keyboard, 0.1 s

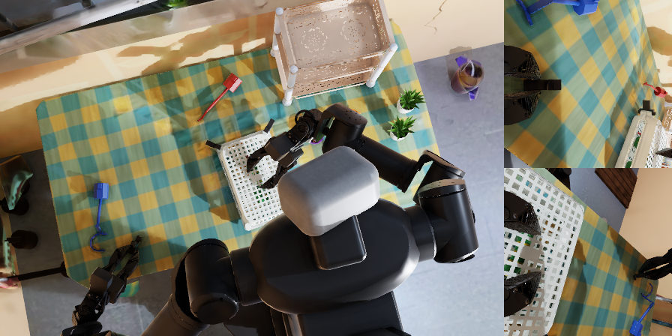R 10 1717 234, -56 69 -46, -64 0 77, 50. L -335 1772 39, 36 61 71, 89 0 -45, 14. Camera 1798, 0 99 15, 100 0 0

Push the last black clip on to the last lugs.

L> d10 r13 w1 k1 x14
